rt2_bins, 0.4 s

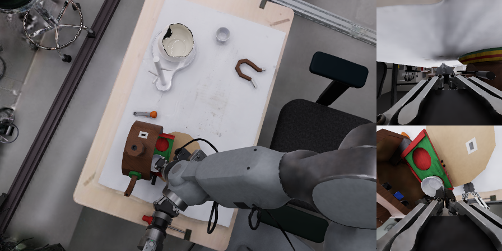R 450 -168 133, 27 16 -95, -96 7 -26, 6. L 383 -159 36, 24 -85 -47, 96 28 0, 0. Camera 399 -233 1037, 8 -11 -99, -78 -62 1

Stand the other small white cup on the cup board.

0 127 127 132 128 128 128 206 128 128 128 128 128 128 255
